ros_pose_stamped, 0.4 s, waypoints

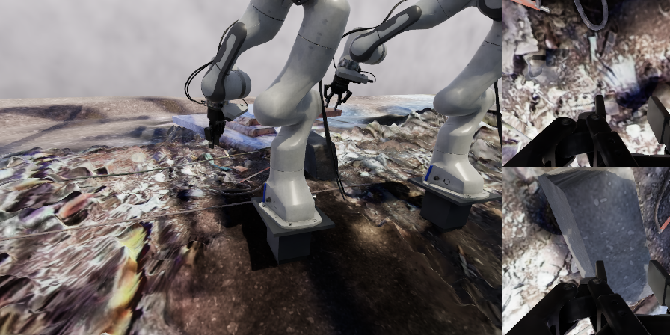R 394 -40 374, 19 20 -96, 30 92 25, 41. L 319 545 246, 20 10 -97, -78 61 -10, 40. Camera -756 683 533, 91 -25 -34, -27 -96 0
right_pose: {position: {x: 0.3940, y: -0.0402, z: 0.3736}, orientation: {x: 0.164, y: 0.977, z: 0.114, w: 0.078}}
right_gripper: {position: 0.0407}
left_pose: {position: {x: 0.3191, y: 0.5449, z: 0.2461}, orientation: {x: -0.440, y: 0.891, z: -0.001, w: 0.112}}
left_gripper: {position: 0.0400}

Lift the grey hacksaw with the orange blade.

right_pose: {position: {x: 0.4011, y: 0.1155, z: 0.2870}, orientation: {x: 0.247, y: 0.966, z: 0.079, w: 0.026}}
right_gripper: {position: 0.0399}
left_pose: {position: {x: 0.2598, y: 0.5794, z: 0.1263}, orientation: {x: -0.631, y: 0.775, z: -0.002, w: 0.045}}
left_gripper: {position: 0.0404}
